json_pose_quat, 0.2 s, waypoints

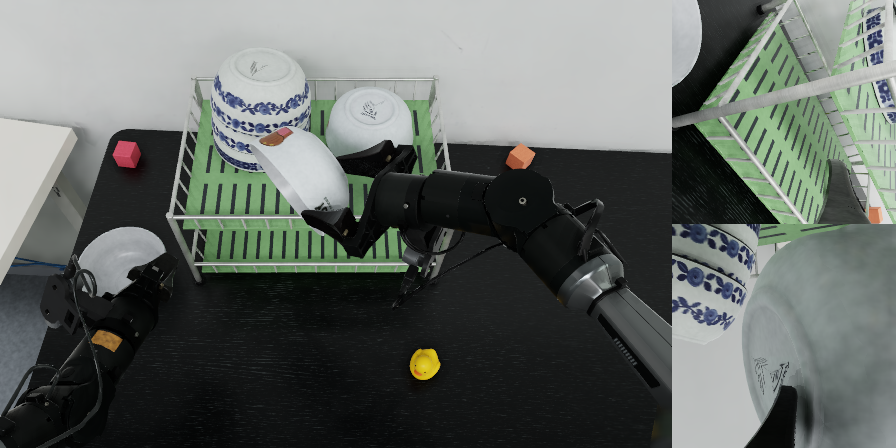R 351 -13 334, 40 81 -43, -90 44 -1, 77. L 306 207 208, 90 -18 -40, 28 -47 84, 40. Camera -12 -17 859, 52 0 -85, 1 -100 1
{"right": {"position": [0.351, -0.013, 0.334], "rotation": [0.455, -0.449, 0.716, 0.280], "gripper": 0.077}, "left": {"position": [0.306, 0.207, 0.208], "rotation": [0.341, 0.744, 0.383, 0.428], "gripper": 0.040}}

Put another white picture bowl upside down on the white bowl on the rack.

{"right": {"position": [0.379, -0.037, 0.345], "rotation": [0.497, -0.495, 0.694, 0.165], "gripper": 0.050}, "left": {"position": [0.316, 0.232, 0.188], "rotation": [0.263, 0.791, 0.368, 0.412]}}
